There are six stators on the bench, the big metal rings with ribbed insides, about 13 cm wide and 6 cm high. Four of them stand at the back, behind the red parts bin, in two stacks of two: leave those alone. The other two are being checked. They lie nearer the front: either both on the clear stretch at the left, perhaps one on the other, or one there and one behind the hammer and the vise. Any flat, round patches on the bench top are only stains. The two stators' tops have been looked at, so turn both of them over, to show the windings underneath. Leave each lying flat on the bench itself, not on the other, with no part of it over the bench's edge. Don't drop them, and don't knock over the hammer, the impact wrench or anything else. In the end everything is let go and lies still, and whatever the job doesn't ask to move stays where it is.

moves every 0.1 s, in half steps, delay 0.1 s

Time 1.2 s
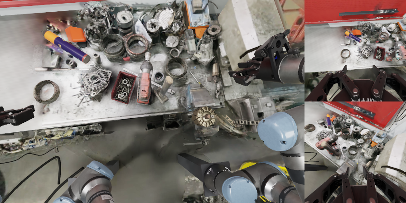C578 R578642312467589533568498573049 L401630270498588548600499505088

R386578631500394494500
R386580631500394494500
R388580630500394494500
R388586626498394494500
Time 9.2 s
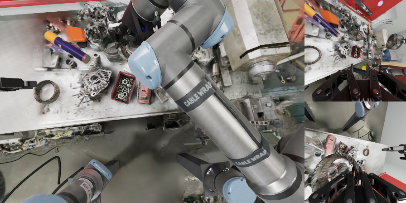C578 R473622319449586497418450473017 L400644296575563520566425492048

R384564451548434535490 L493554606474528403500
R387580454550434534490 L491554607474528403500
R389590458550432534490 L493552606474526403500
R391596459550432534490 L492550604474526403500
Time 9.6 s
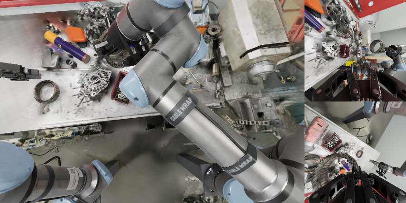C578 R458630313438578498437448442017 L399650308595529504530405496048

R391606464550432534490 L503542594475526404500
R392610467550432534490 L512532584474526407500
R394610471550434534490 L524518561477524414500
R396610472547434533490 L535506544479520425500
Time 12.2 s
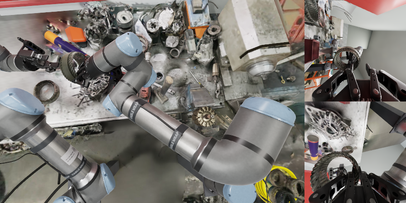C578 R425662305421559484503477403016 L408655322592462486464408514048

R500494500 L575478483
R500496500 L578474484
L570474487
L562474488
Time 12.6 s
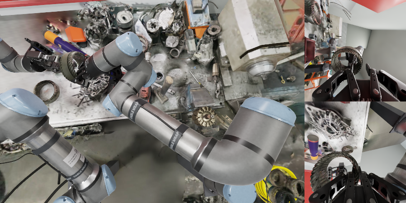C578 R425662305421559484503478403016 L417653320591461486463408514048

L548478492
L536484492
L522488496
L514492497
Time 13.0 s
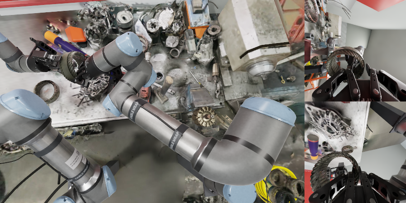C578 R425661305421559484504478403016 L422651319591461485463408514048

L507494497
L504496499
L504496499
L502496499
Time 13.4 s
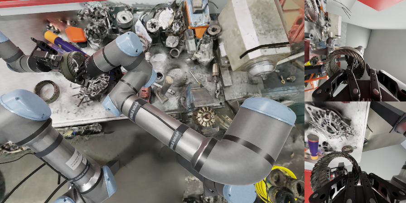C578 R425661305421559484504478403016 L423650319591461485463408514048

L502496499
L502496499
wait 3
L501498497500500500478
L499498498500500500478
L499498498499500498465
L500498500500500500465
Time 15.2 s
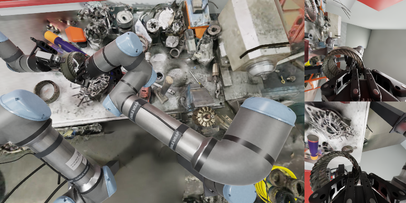C578 R425662305421559484504478403017 L423649319591461486463408513017

R500498500500500500532
R503498501500500500524 L496502500
R505498502500500500509 L494504500
R519488503 L484508502
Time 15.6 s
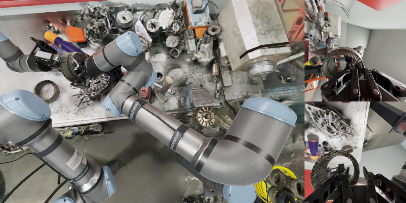C578 R425661305421559484504478403048 L423649319591461486463408513017

R531480507 L474512504
R551466510 L457520506499502503490
R568456514 L443528508500502504490
R581438515500500496500 L428536509500502515490
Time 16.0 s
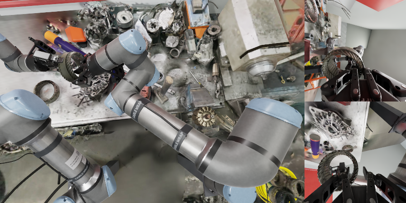C578 R429657306421559484504478402048 L419650319591461485463408513017

R591424518500500494500 L418542509498502527490
R595404518501500487500 L405550510499502546490
R600388519502500482500 L396556509498502559490
R601370520503500480500 L387562508498504572490
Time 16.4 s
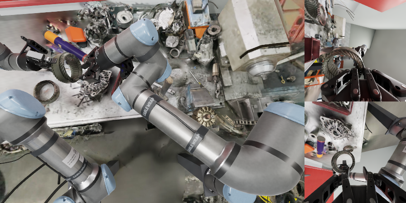C578 R440647308423561484503478402048 L409656321595473484475404514017

R603358522505500474500 L383562508499504580490
R603354522505500474500 L378566507499504584490
R602352520504500473500 L376570508498502587490
R593368517505500474500 L374574507498502587490
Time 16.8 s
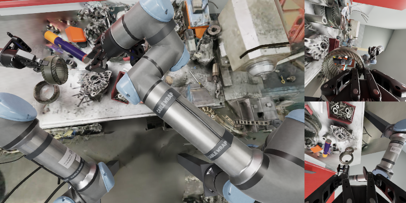C578 R452630311429569485501480402048 L396663321598505482508401515017

R581382515505500479500 L372578508499502589490
R562412510504500483500 L370582508499502589490
R546438508502500488500 L368584509499502589490
R527462504501500491500 L366588508499502589490
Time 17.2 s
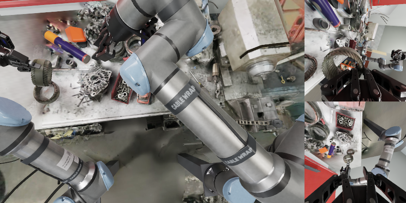C578 R461616313435575487499482402048 L381673322589540480543411515017

R516480502 L366590508499502589490
R510492503 L361592508499502589490
R505498502 L358594507499502589490
R503504501 L357596507498504587490
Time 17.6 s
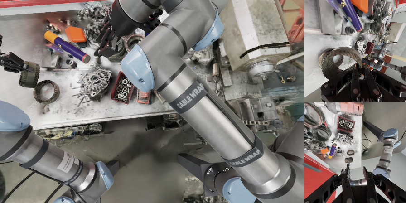C578 R463613313436576487499482402048 L364684322569569478573433515017

R501504502 L357600507498504587490
R501506502 L357604507499504584490
R499506503 L358608507498504582490
R499506503 L365612506500502577490
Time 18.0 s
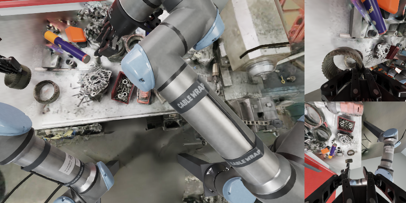C578 R463613313436576487499482402048 L347697323540589476592463514017

R499506503 L373614505500502571490
R499506503 L392608504500502560490
R499508503 L409602504500502549490
R499508503 L436586502499502537490
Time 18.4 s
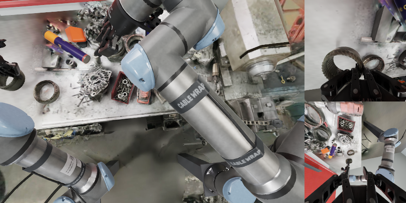C578 R463612313436576487499482402048 L333710323513596476599490513017

R501508502 L458576502499502524490
R501506502 L477556501500500515490
R501506502 L487540501499500509490
R500506500 L494526500
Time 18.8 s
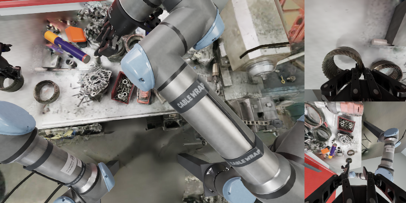C578 R463613313436576487499482402048 L328718323503597476599500512017

R500506500 L498518501
R500506500 L498512501
R500506500 L500508500
R500506500 L500506500
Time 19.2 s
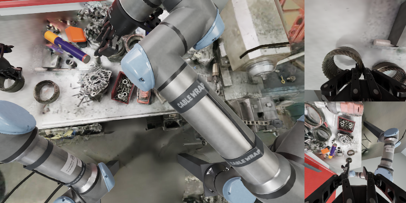C578 R463613313436576487499482402048 L327719323502597476599501512017

R500506500 L500506500
R498504501 L500506500
L500506500
L500506500
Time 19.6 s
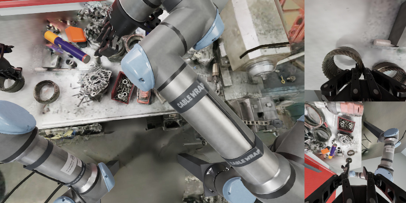C578 R463613313437576487499482402048 L327719323502597476599501512017

L500504500
hold
hold
hold
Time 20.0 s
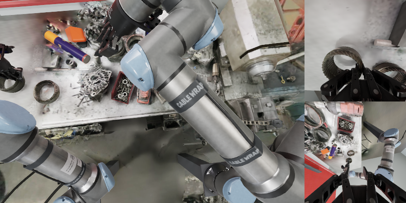C578 R462613313437576487499482402048 L327720323502597475599501512017

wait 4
L500500500
L500502500
L501504502
L501506502
L501508502
L500510500
L500510500
L500510500
L500510500
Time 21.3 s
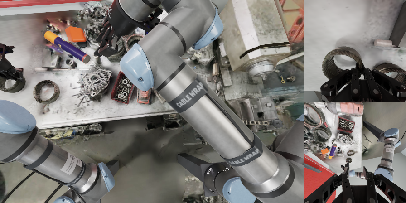C578 R462613313437576487499482402048 L327721323502597476599501512017

L500510500
L500510500
L500510500
L500510500
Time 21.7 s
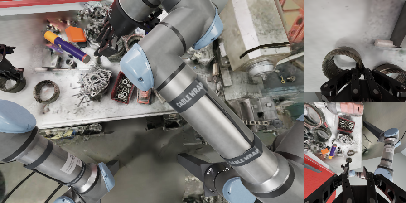C578 R462613313437576487499482402048 L327722323502597476599501512017

L500510500
L500510500
L500510500
L500510500
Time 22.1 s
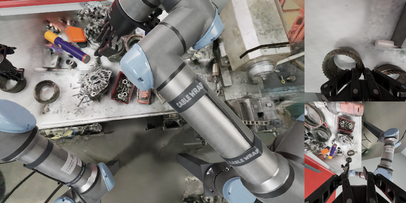C578 R462613313437576487499482402048 L327723323502597476599501512017

L500510500
L500510500
L500508500
L500508500
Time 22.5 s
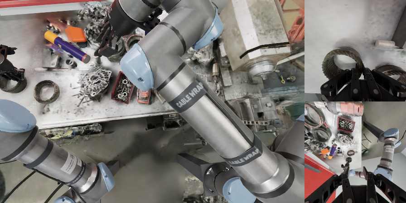C578 R462613313437576487499482402048 L327724323502597476599501512017

L500510500
L501510497
L501512497
L501512497
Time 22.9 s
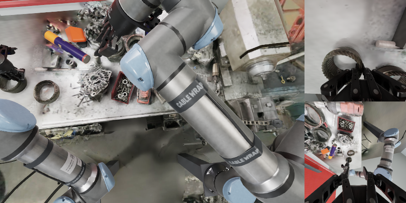C578 R462613313437576487499482402048 L327724324502597476599501512017

L501512497
L501514497
L501514497
L500500500
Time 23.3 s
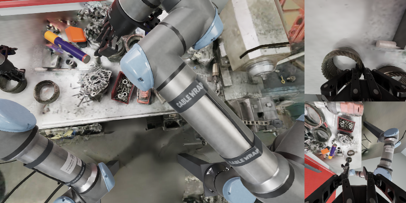C578 R462613313437576487499482402048 L327725324502597476599501512017

hold
L502498499
L502496499
hold
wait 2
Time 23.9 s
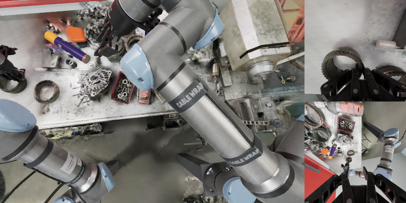C578 R462613313437576487499482402048 L327724323502597475599501512017

L498498501501500502531
L498498501501500502531
L498498501501500502531
L498498501501500502531
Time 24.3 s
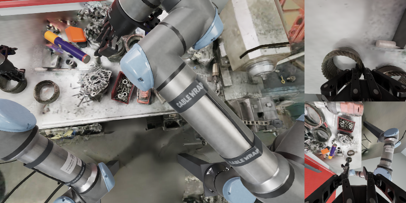C578 R462613313437576487499482402048 L327724324502597476599501512019

L500496500500500500529
L502494499500500500513
L501482502
L501470502
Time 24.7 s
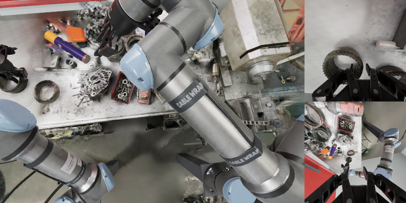C578 R462613313437576487499482402048 L327724324501597476599502512048

L504450505
L505432507
L519418503500504500500
L532408500
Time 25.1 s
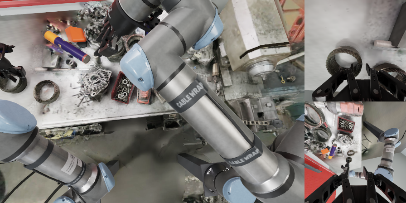C578 R462613313437576487499482402048 L328718324501597476599502512048

L562410488501510497500
L589416480501514497500
L622434467501518497500
L646452457499520498500
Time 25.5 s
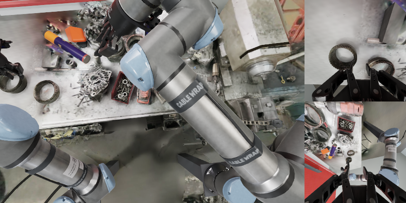C578 R462613313437576487499482402048 L335707323501597476600501508048

L664474448499522498500
L674494444499524498500
L667512445499522498500
L660526447499522498500
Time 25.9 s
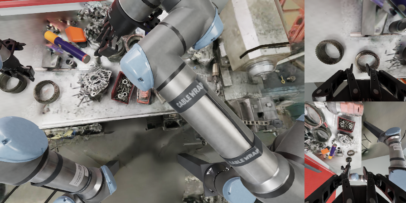C578 R462613313437576487499482402048 L355704317499597476600501499048

L635530455499518498500
L614530461499514498500
L583524471500510500500
L560520478500508500500
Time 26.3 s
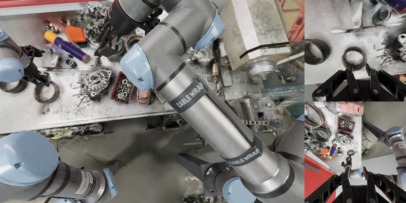C578 R462613313437576487499482402048 L371707312498597476600500492048

L538512487
L520508492
L511504496
L506504498
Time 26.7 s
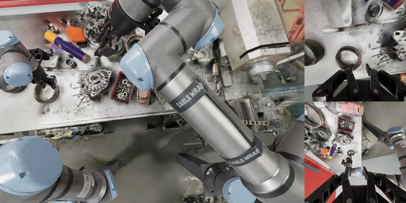C578 R462613313437576487499482402048 L375708310497597476599501490048

L504502499
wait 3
L501506497
L501512497
L500528494
L501544491
L501564487499498498500
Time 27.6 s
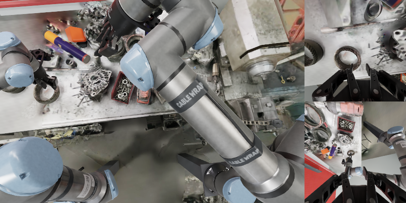C578 R462613313437576487499482402048 L375710310497597476599501489048

L500580483
L499586481
L499586481
L499578481
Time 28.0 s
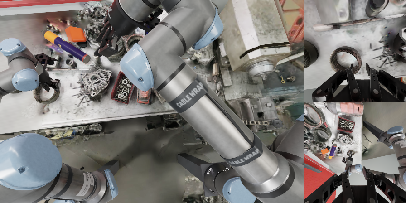C578 R462613313437576487499482402048 L375719308497597476600500490048

L500570483
L499556486
L500542489
L499528492499500498478
